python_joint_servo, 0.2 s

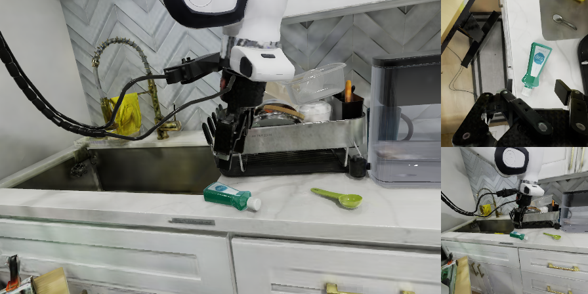R joints -12 -4 -6 -123 15 110 34, 473 -97 121, -10 28 -96, 85 52 6, 69. Camera 191 -502 312, 51 80 -32, 81 -57 -13
arm.servo_j([-0.216, -0.070, -0.104, -2.151, 0.260, 1.917, 0.592])
arm.gripper.move(0.069)

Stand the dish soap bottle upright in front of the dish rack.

arm.servo_j([-0.229, 0.012, -0.117, -2.091, 0.321, 1.889, 0.666])
arm.gripper.move(0.068)
